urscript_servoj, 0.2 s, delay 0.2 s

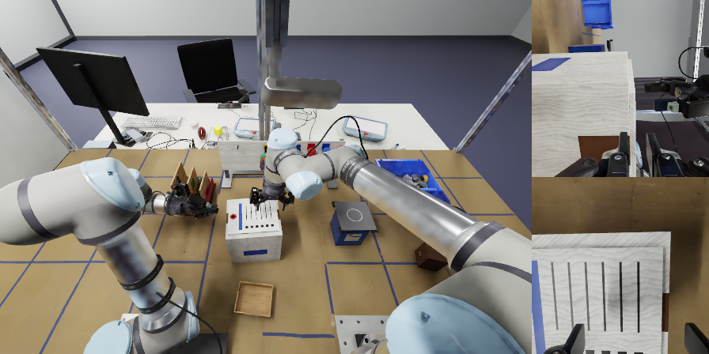R joints 114 -87 102 -107 -85 20, 404 -22 250, -1 10 -99, 9 -99 -10, 87. L joints -63 -111 -112 -135 33 89, 428 185 216, -9 -100 -2, -1 -2 100, 18. Camera -70 -12 926, 68 1 -73, 0 -100 0
servoj([1.9895, -1.5214, 1.7797, -1.8670, -1.4888, 0.3424]) # right
rq_move(2) # right
servoj([-1.0965, -1.9352, -1.9561, -2.3613, 0.5754, 1.5609]) # left
rq_move(203) # left

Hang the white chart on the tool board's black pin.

rq_move(1) # right
servoj([-1.0998, -1.9482, -1.9568, -2.3800, 0.5752, 1.5820]) # left
